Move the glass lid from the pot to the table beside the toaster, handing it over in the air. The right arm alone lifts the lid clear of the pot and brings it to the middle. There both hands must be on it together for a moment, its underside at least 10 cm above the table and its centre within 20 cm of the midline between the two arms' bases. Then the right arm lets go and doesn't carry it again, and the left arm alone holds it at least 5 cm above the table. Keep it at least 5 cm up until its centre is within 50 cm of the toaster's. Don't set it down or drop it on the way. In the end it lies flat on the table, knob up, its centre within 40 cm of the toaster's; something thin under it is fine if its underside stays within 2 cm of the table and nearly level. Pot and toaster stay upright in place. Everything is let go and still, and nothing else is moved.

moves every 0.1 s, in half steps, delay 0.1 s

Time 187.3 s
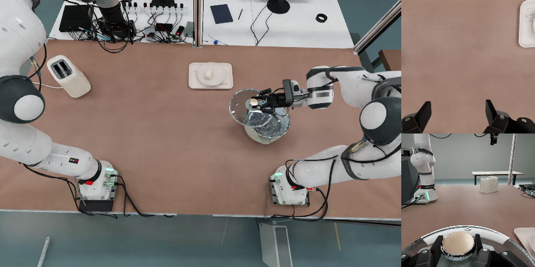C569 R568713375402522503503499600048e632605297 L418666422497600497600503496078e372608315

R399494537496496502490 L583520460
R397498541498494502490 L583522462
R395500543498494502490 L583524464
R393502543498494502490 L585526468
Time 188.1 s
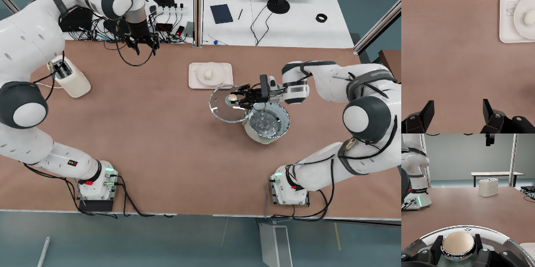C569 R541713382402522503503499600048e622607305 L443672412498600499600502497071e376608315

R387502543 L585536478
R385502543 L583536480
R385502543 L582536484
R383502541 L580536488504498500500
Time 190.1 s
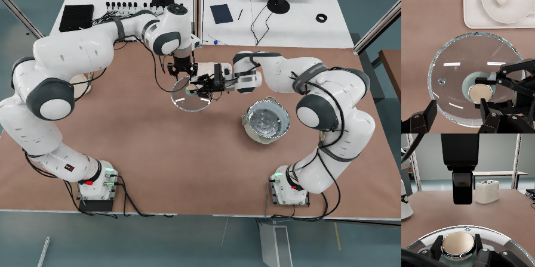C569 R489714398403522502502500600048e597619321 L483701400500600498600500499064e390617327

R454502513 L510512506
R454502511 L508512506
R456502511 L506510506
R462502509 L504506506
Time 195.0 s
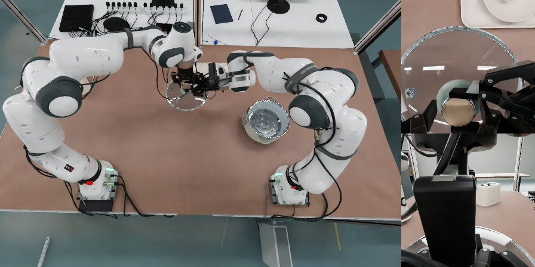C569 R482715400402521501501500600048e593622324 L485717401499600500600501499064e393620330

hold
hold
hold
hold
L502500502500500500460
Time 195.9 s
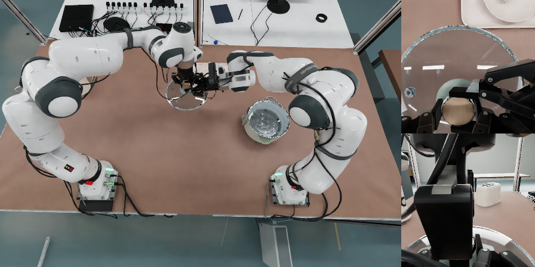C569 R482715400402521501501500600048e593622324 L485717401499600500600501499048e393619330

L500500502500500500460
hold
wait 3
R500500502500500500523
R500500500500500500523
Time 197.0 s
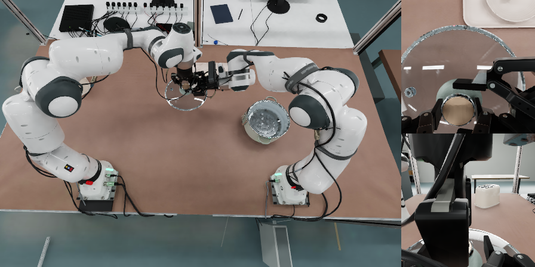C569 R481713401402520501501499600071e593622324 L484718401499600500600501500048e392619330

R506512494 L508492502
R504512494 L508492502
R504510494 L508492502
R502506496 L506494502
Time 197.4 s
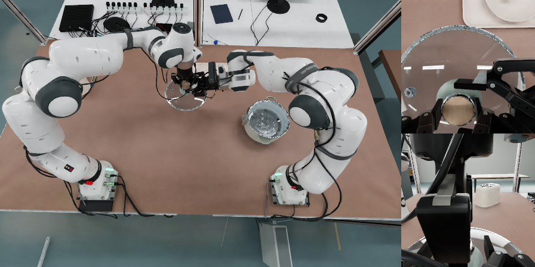C569 R482714400402521501501500600071e593622324 L484718401499600500600501499048e393619330

L504494500
hold
R520494499500500500517 L486500502
R542490499500500500517 L470500507
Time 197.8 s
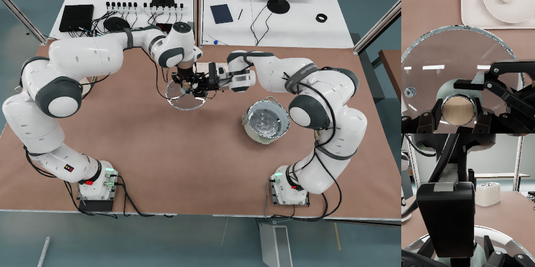C569 R482715400402521501501500600072e594622324 L485717401499600501600501499048e392619330

R558486498500500500517 L442502516
R568480496 L415502520
R556480492 L418502514
R548480487 L406502513
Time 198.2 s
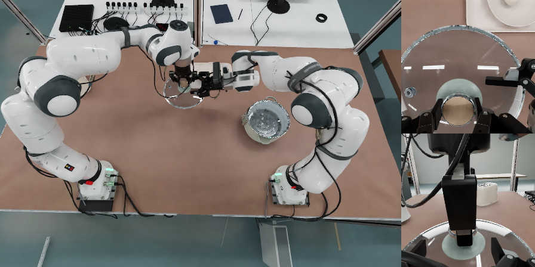C569 R489714402402519503503501600088e596620324 L479717405499600501600501500048e390618330

R542482483502496496500 L402502507
R540484483502494496500 L400504505
R542486483502494496500 L394506505
R542486485 L392506505
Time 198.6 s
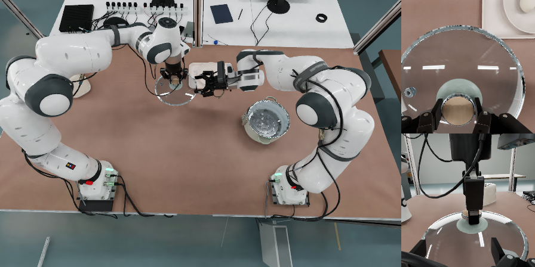C569 R493713402402520503503501600088e598619323 L468717409497600502600503500048e386616328

R542486487 L394508505
R538486487 L394508505498500494490
R536486487 L394508503498500494490
R534486485 L398508503498500494490
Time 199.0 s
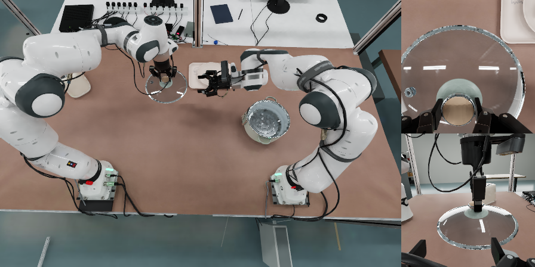C569 R497712402402520503503501600088e601617322 L452719413497600502600503500048e381613325

R532486485 L398510501
R532488485 L398510503
R530488485 L402512503498502494490
R528488487 L402512503498502494490
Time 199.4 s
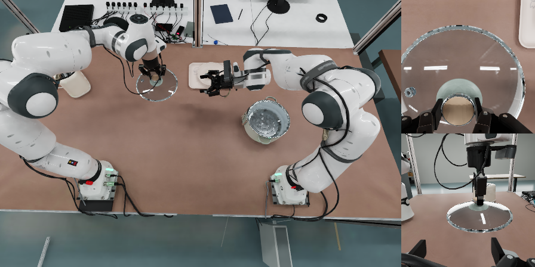C569 R500712402402520503503501600088e602617321 L440720417497600501600503500048e378611323

R526488487 L402514503498502494490
R526488487 L404514503
R524488487 L404514503
R524490487 L404516505498500494490
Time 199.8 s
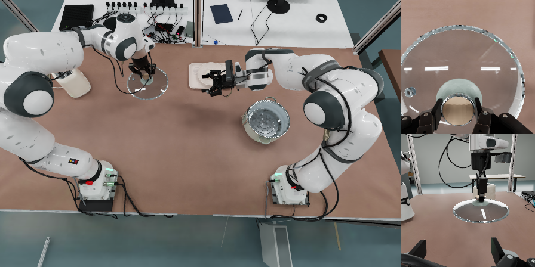C569 R502711402402520503503501600088e603616321 L426722420497600501600503499048e374610322

R522490485 L406514503498500494490
R520490485 L406516503498500494490
R520490485 L408518505500500494490
R520490487 L410520502500500494490
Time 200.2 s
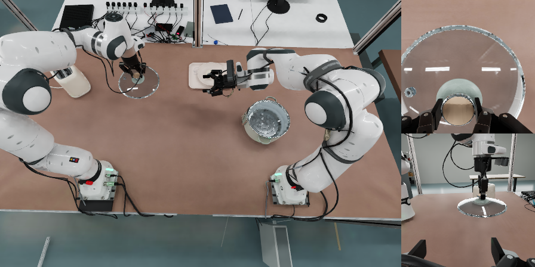C569 R503711402402520503503501600088e603616320 L412725424497600501600503499048e372610323

R518490488 L410522502500500494490
R518490488 L410524502498500494490
R518490488 L412526504498500494490
R516490488 L414532506500500492490
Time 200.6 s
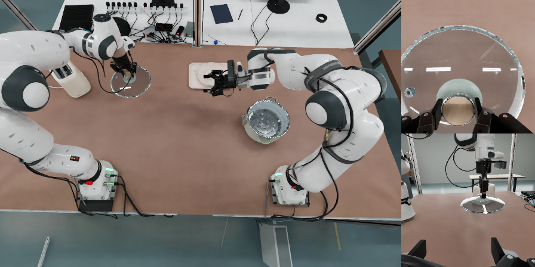C569 R504711402402520503503501600088e604615320 L398728427496600501600504499048e369610323

R516490488 L414538510500500492490
R516490488 L418542510500500492490
R514490488 L420550510498500494490
R512490490 L422556512498500494490
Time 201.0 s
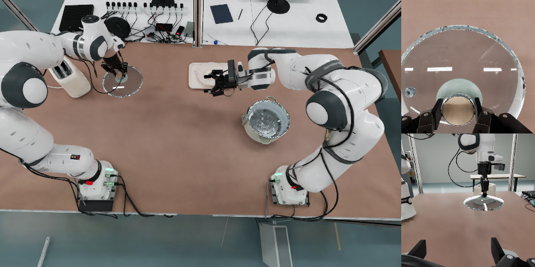C569 R505711401402520502502500600088e604615320 L385732430497600501600503499048e367611325

R508492494 L426558514498500494490
R504496496 L428564514498502494490
L430570514498502494490
L440564514498500494490
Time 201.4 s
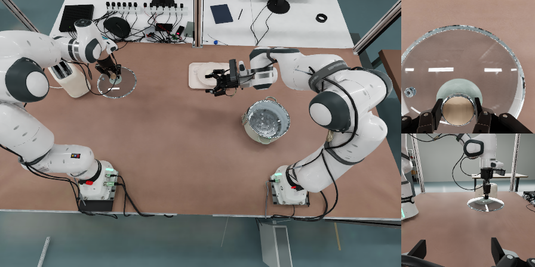C569 R507709400402521501501500600088e606614318 L373739433497600501600503499048e364613330

R498504502 L448572513
R498504502 L454578513
R496504502 L464582513
R496504502 L472584511
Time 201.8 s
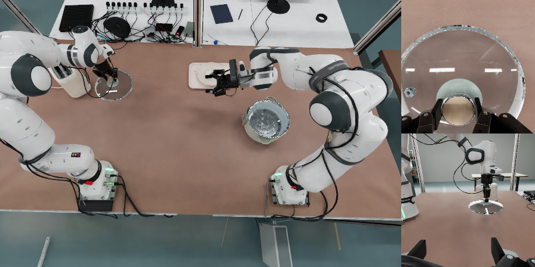C569 R507709400402521501501500600088e606614318 L365748434497600501600503500048e362616335

R496504502 L482574508
R498504502 L488566506
R498504502 L492552504
R498504502 L492542502
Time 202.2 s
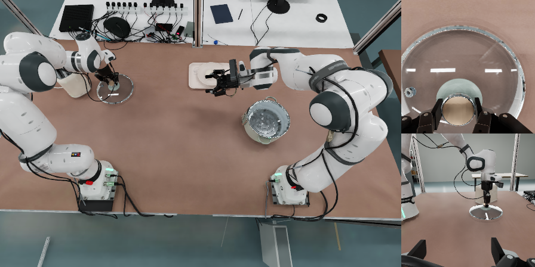C569 R507709400402521501501500600088e606614318 L363759435498600500600502500048e362620342

R498504502 L492534502
R498504502 L492528500
R498504502 L490524500
R496502502 L490524498
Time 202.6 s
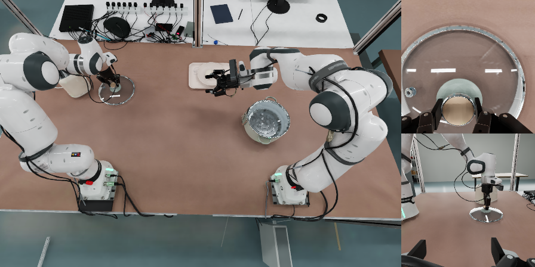C569 R507709400402521501501500600088e606614318 L363763436498600500600502500049e361622344

R496500502 L490524498
R496500502 L490524498
R496498502 L490524498
R496498502 L490524498
R498498502 L490524496500500498523
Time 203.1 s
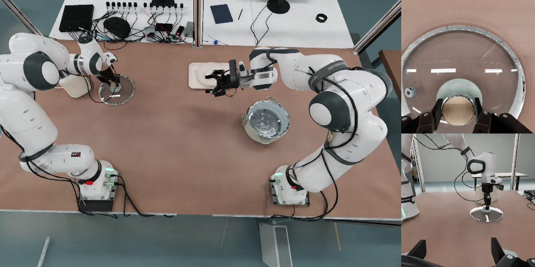C569 R507709400402521501501501600088e606614318 L363763436498600500600502499049e361622344

L490524496500500498522
L492522496500500498522
L494522492498500498518
L502510492498500498505
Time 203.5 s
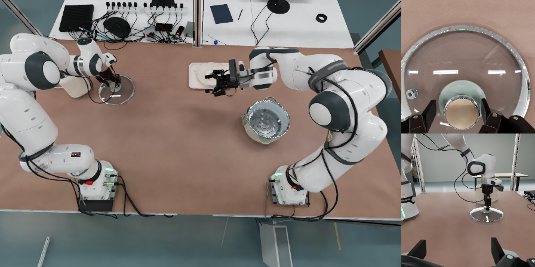C569 R506709400402521501501500600088e605614318 L362766436499600501600501499068e361623345

L508496496
L500500500
hold
hold
hold
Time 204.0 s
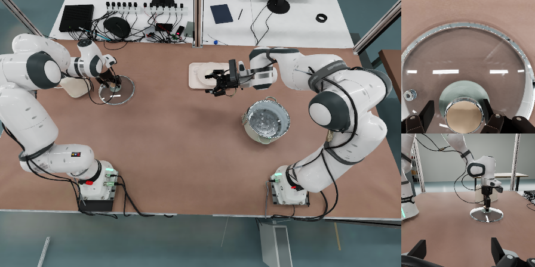C569 R506709400402521501501500600088e605614318 L361767436499600501600501499071e361624347

L502492500500500500518
L504484500500500500518
L508462500500500500517
L510440500500500500505
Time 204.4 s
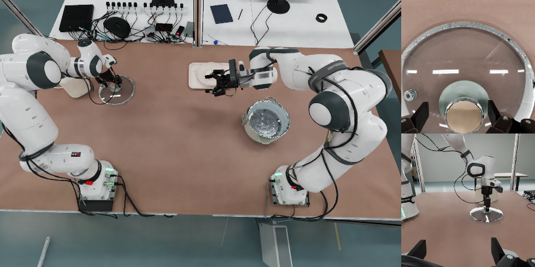C569 R506709400402521501501500600088e605614318 L361767436499600501600501499086e361624346

L512398498
L514362490
L514338484
L515330480
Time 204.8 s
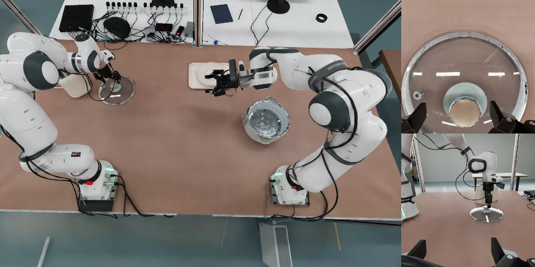C569 R506709400402521501501500600088e605614318 L361759439499600502600501500088e361621343

L515360476
L515394474
L513436474
L513466476
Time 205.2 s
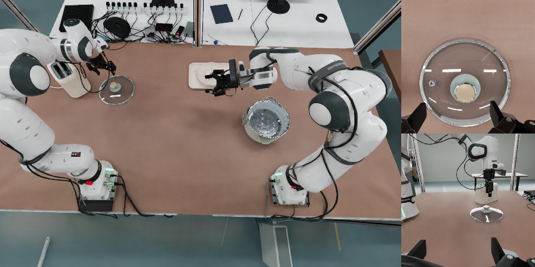C569 R506709400402521501501500600088e605614318 L361740439499600503600501500088e361615334

L513480476
L513482478
L513482478
L513482478
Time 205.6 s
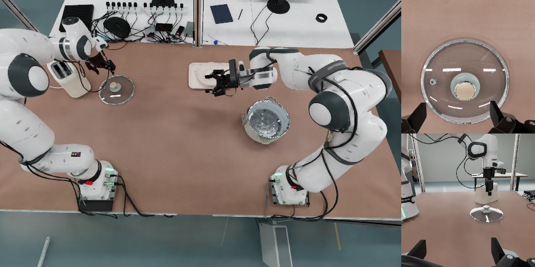C569 R506709400402521501501500600088e605614318 L361739438499600502600501499088e362614333

L511482482
L508482486
L504484488
L500492492
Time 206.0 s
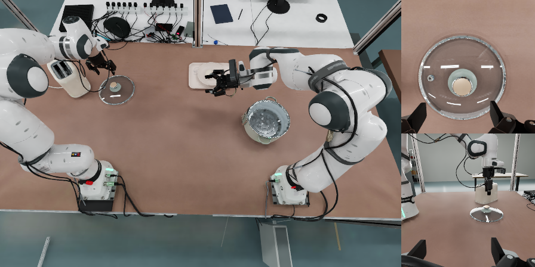C569 R506709400402521501501500600088e605614318 L363737437500600500600500499088e362614332

L500498492
L500504494
L500506496
L500504500
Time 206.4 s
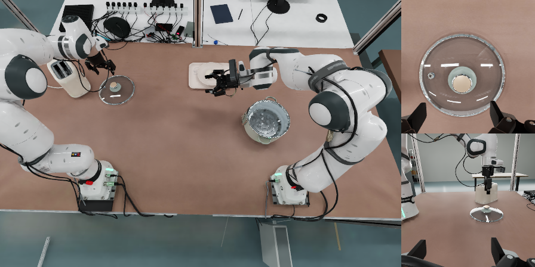C569 R506709400402521501501500600088e605614318 L363737436499600500600501499088e362613330

L500502504
L500500506
L500500506
L500500506
L500500506
L500500506
L500500504
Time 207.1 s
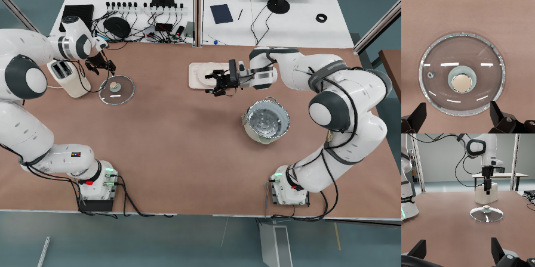C569 R506709400402521501501500600088e605614318 L363737436499600500600501499088e362613330

hold
hold
hold
hold
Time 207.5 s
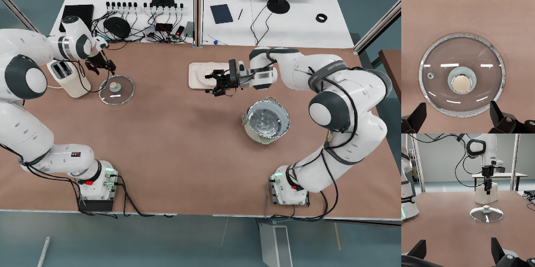C569 R506709400402521501501500600088e605614318 L363737436499600501600501499088e362613330

hold
hold
hold
hold
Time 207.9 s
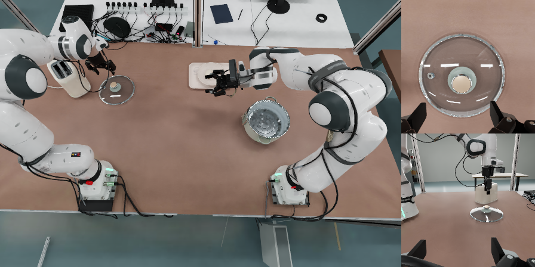C569 R506709400402521501501500600088e605614318 L363737436499600501600501499088e362613330

hold
hold
hold
hold
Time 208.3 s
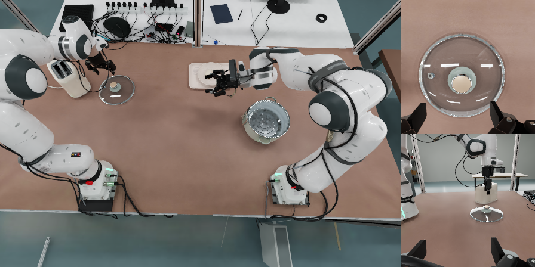C569 R506709400402521501501500600088e605614318 L363737436499600501600501499088e362613330

done
